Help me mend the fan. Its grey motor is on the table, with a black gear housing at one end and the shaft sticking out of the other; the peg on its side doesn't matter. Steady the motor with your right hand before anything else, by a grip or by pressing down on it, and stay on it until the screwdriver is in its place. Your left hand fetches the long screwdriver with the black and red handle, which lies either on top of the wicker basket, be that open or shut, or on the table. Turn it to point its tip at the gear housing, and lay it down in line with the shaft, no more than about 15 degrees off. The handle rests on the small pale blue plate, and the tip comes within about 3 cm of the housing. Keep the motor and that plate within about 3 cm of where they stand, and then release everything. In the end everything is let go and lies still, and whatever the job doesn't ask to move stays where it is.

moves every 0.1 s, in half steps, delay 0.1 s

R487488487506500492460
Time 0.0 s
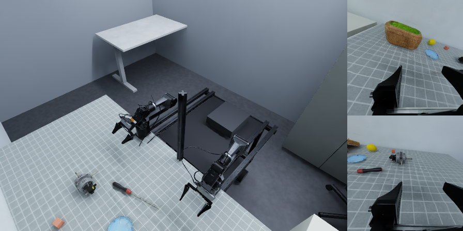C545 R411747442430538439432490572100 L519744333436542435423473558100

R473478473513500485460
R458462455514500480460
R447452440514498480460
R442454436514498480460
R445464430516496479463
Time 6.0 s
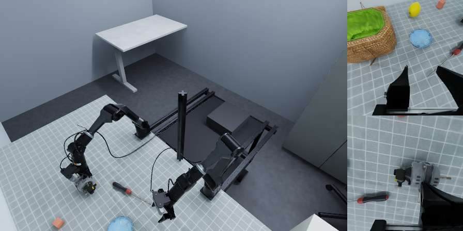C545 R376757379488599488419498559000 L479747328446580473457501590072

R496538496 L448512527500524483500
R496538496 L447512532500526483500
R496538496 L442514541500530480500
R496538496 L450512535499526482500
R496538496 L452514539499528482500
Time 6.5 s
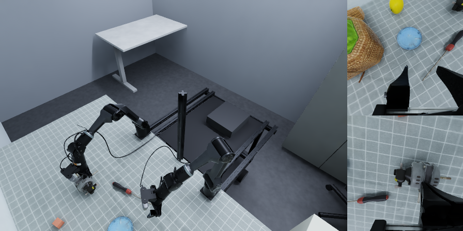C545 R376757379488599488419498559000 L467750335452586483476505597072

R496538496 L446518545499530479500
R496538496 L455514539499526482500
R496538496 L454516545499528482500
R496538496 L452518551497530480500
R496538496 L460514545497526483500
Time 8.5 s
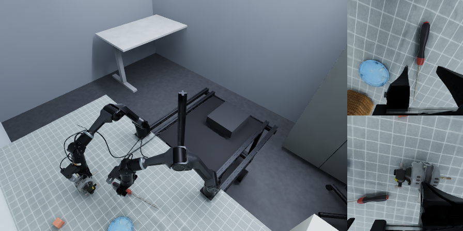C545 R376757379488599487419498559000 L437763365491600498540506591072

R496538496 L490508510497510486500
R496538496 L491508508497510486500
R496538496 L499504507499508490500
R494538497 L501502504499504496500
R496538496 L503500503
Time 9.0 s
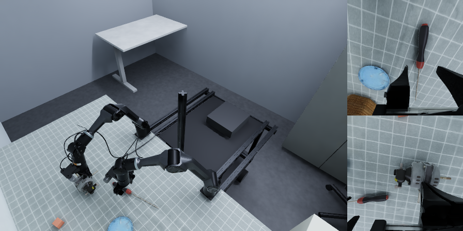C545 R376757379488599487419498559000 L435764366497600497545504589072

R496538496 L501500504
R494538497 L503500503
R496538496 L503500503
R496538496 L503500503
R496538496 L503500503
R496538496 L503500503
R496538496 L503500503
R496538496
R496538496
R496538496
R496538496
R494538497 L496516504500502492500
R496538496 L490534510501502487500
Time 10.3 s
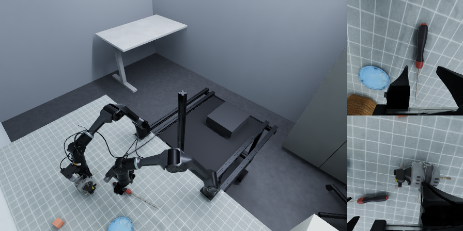C545 R376757379488599487419498559000 L434764367498600497545504589072

R496538496 L493552510501502484480
R496538496 L500562508501502484480
R496538496 L503554503500502489483
R494538497 L503542503500502492491
R494538497 L500528503500502497492
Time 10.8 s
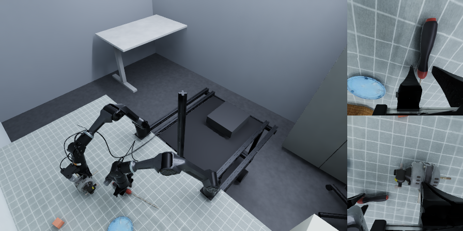C545 R376757379488598487419498559000 L434776368508600497546499589045

R496538496 L497520500500500500495
R496538496 L497510500501500501488
R496538496 L499508501501500501490
R496538496 L499508501501500501495
R496538496 L499508501
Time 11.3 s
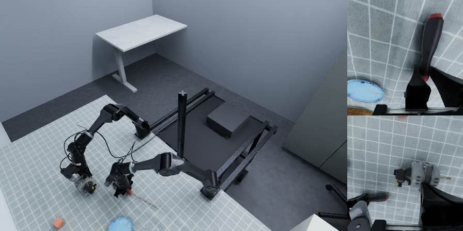C545 R376757379488598487419498559000 L434777368509600496547499588032

R496538496 L499508501
R494538497 L499508501
R496538496 L499508501501500501468
R496538496 L499506501501500501468
R494538497 L500506500500500500471
R494538497 L500506500500500500471
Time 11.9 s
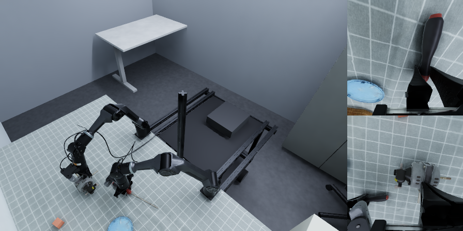C545 R376757379488598487419498559000 L434777368509600496547499588030

R494538497 L500506500501500501471
R496538496 L499476501501500507490
R496538496 L499446501501500516490
R494538497 L500444500501488516490
R494538497 L497446500500474514490
R496538496 L494458497500460511490
R496538496 L497466494500452508490
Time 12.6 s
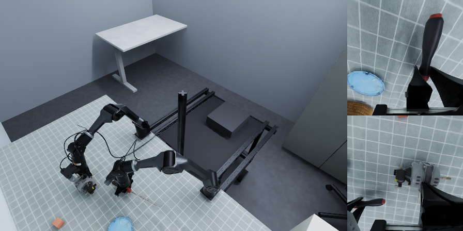C545 R376757379488598487419498559000 L435772367504600497541502591030

R494538497 L499468490500448508490
R496538496 L499466484500448508490
R494538497 L499466479500448508490
R496538496 L496468473499446510490
R496538496 L499470467499446510490
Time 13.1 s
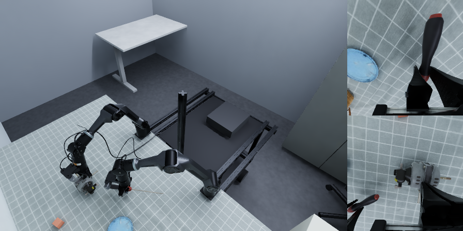C545 R376757379488598487419498559000 L435769366502600497508503600030

R496538496 L497470463499446510490
R494538497 L495470463500446508490
R494538497 L493472462501446510490
R496538496 L492472458500446511490
R496538496 L490470456500448511490
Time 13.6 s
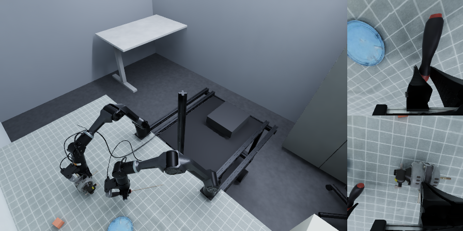C545 R376757379488598487419498559000 L436767360501600497472503596030

R496538499 L490470456500448511490
R494538497 L489470455500448511490
R496538496 L486470452499446513490
R497538497 L488470450499446513490
R494538497 L488474450500446511490
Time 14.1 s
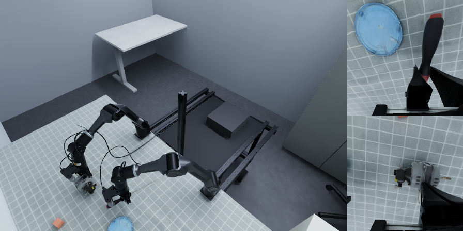C545 R376757379488598487419498559000 L436766353499600497440502580030

R496538499 L486476449500448511490
R497538497 L488478448500448511490
R496538496 L489484449501448510490
R496538499 L492486449501446510490
R496538499 L490486450501446510490
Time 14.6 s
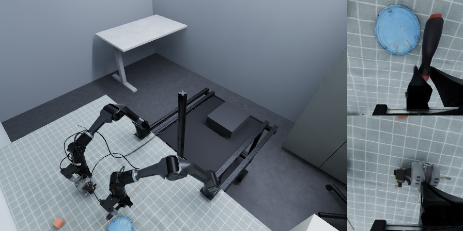C545 R376757379488598487419498559000 L435764344495600496416498554030

R496538496 L489488452501446510490
R496538496 L488488450501448510490
R496538496 L489488452501448510490
R496538499 L490488453501448510490
R497538497 L492488455501448510490
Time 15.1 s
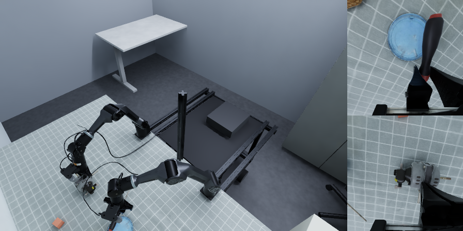C545 R376757379488598487419498559000 L433765336492600495403494521030

R497538497 L490490456501448510490
R496538499 L490490456501448510490
R497538497 L489490458503448509490
R497538497 L492490460503448509490
R496538499 L495492463503446509490
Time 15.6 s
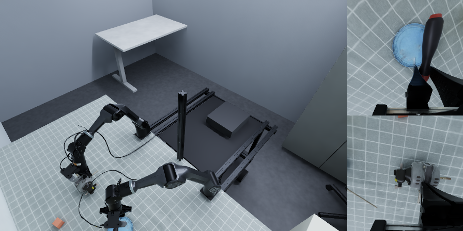C545 R376757379488598487419498559000 L431765329489599494402488487030

R496538499 L497490475500462506490
R497538497 L497490477500464506490
R497538497 L496490476501464507490
R496538499 L496490479501468504490
R496538499 L496492479503462506490
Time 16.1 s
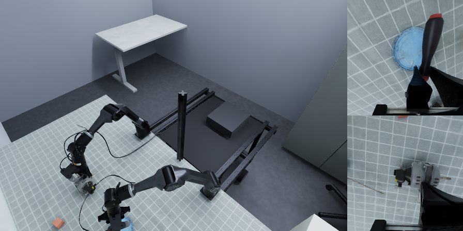C545 R376757379488598487419498559000 L430767325488599492410485458030

R497538497 L496494479504456507490
R497538497 L496496482503450509490
R496538499 L496496484503448509490
R496538499 L496492487501464507490
R496538499 L496488487500480506490
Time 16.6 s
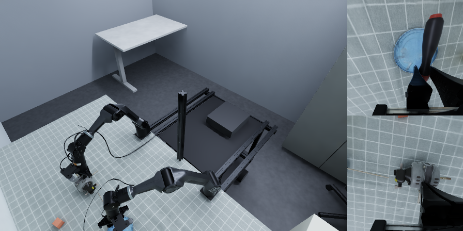C545 R376757379488598487419498559000 L430769324488599492425485435030

R497538497 L496486487497492506490
R497538497 L497484489497496506490
R496538499 L497484489
R496538499 L499484490
R497538497 L499482490
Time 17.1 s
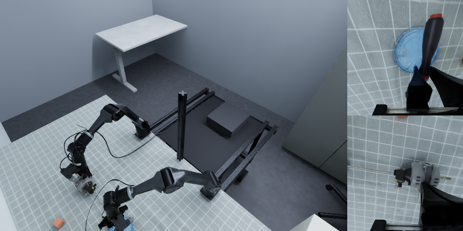C545 R376757379488598487419498559000 L429769324487599491428485432030

R497538497 L499482490
R496538499 L499482490
R496538499 L499482490
R496538499 L499482490
R497538497 L499484490
R497538497 L499482490
R496538499 L499484490
R496538499 L500484492
R496538499 L499484493
R497538497 L499484493
R497538497 L499484493
R496538499 L499484493
R496538499 L499484493
R496538499 L499484493
R497538497 L499484493
R497538497 L499486493
R496538499 L500490494
R496538499 L500494497
R496538499 L499496499
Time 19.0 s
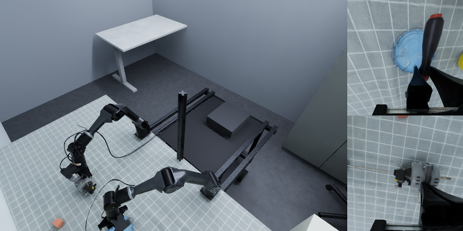C545 R376757379488598487419498559000 L429767323486599490429483431030

R497538497
R497538497
R496538499 L487516510509502497490
R496538499 L476532518516504496490
R496538499 L480546523514504494490
R497538497 L494556523513504493490
R497538497 L500548517509502494490
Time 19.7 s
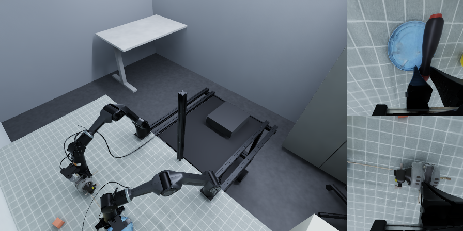C545 R376757379488598487419498559000 L425771324485599494429485431030

R496538499 L500536511
R496538499 L500526508
R497538497 L501520507
R497538497 L501514507503502497514
R496538499 L503510509503502497511
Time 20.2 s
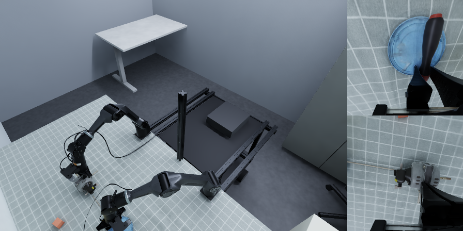C545 R376757379488598487419498559000 L426775324487599496429487431030

R496538499 L503500509503502500534
R497538497 L504492510501502501526
R497538497 L507470510500502506513
R496538499 L507452510500502508500
R496538499 L506440511500502508500
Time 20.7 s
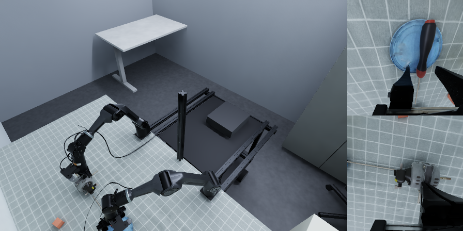C545 R376757379488598487419498559000 L426771324485599495429485431065

R496538499 L504438510500502508500
R497538497 L507448510500502506500
R497538497 L508460511500502503500
R496538499 L508482511
R496538499 L510500513504502496500
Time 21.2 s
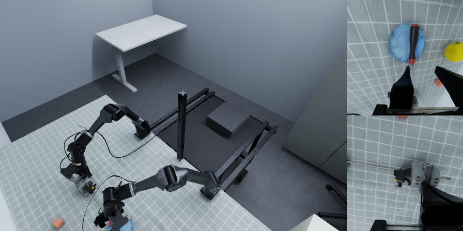C545 R376757379488598487419498559000 L425757324476597492431477431065

R496538499 L508512511504502493500
R497538497 L507514513503502494500
R497538497 L506512511504502496500
R496538499 L506512511504502496500
R496538499 L506512511504502496500
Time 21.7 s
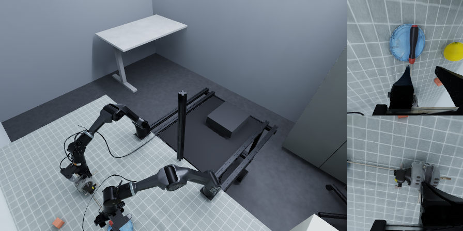C545 R376757379488598487419498559000 L426756324476597492431477431065

R496538499 L506512511504502496500
R497538497 L506512511504502496500
R497538497 L506512511503502494500
R496538499 L506512511503502494500
R496538499 L506512511504502496500
R496538499 L506512511504502496500
R497538497 L504512510
R497538497 L504512510
R496538499 L504512510
R497538497 L504512510
R496538499 L504512510
R496538499 L504512510
R496538499 L503510509
R497538497 L501510507
R497538497 L503510506
R496538499 L503510506
R496538499 L501510504
R496538499 L501510504
R497520500 L501508504
R499502499 L501508504
R501480504503500500540 L501508504
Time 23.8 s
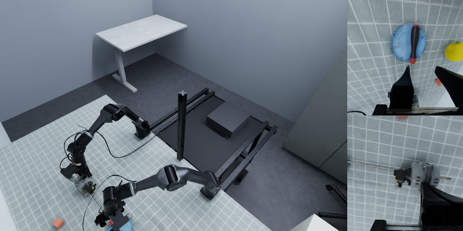C545 R376757379488598487419498559000 L426756325477597493431479431065

R504456510503500500540 L501508504
R511440517503500500540 L501508504
R514428523500500503540 L500508506
R514434523499500501540 L500508506
R514446523499500501540 L500508506
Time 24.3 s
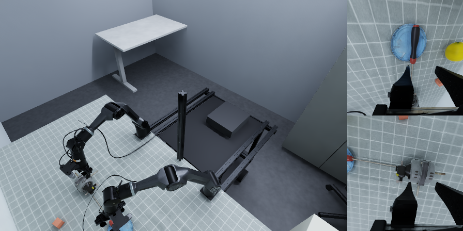C545 R378749381489599488419498558069 L426756325477597493431479431065

R508466517501500501523 L500508506
R506482511501500501509 L501508504
R503492509 L501508504
R503494506 L500506503
R503494506 L500506503
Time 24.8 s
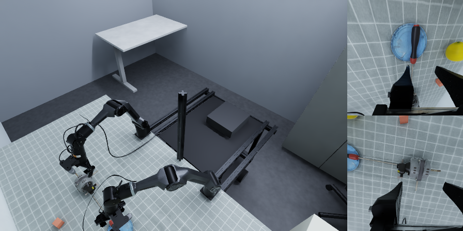C545 R379744382488598487419498558100 L426756325477597493431479431065

R503494506 L501506504
R503494506 L500506503
R501494507 L500504503
R500496506 L500504503
R501500504 L500504503
R500500503 L500504503
L500504503
L500504503
L500504503
L500504503
L500504503
hold
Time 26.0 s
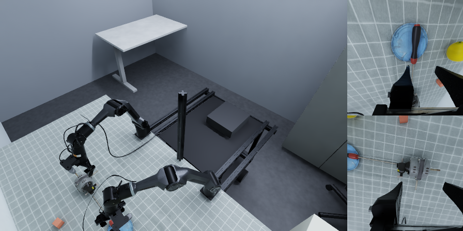C545 R379744383488599488419497558100 L426757325478597494430479431065

hold
hold
hold
hold
hold
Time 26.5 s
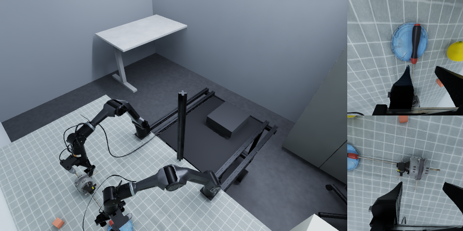C545 R379744383488599488419497558100 L426757325478597494430479431065

hold
hold
hold
hold
hold
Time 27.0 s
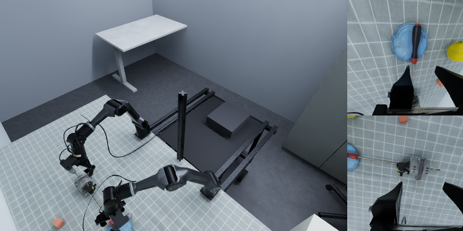C545 R379744383488599488419497558100 L426757325478597494430480431065

hold
hold
hold
hold
hold
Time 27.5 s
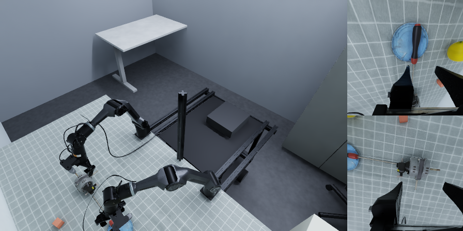C545 R379744383488599488419497558100 L426757325478597494430480431065

done
